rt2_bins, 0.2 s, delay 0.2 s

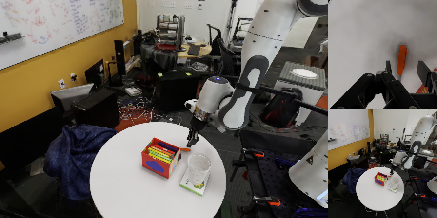R 455 -146 59, 20 2 -98, -7 100 1, 44. Camera 486 473 668, 13 -81 -57, -98 -19 4

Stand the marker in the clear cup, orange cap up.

0 130 130 114 128 128 127 127
